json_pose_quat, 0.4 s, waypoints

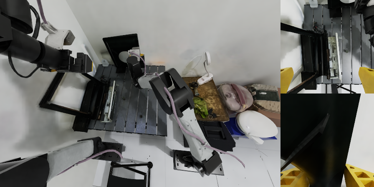R 573 102 113, 99 5 -10, 6 -100 5, 45. L 276 282 317, 46 1 -89, 1 -100 -1, 94. Camera 43 -2 580, 46 10 -88, 10 -99 -7
{"right": {"position": [0.573, 0.102, 0.113], "rotation": [0.000, -0.739, -0.038, -0.672], "gripper": 0.045}, "left": {"position": [0.276, 0.282, 0.317], "rotation": [0.006, -0.972, -0.006, -0.235], "gripper": 0.094}}

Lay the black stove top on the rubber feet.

{"right": {"position": [0.563, 0.105, 0.148], "rotation": [0.012, -0.727, -0.028, -0.686], "gripper": 0.000}, "left": {"position": [0.276, 0.282, 0.318]}}
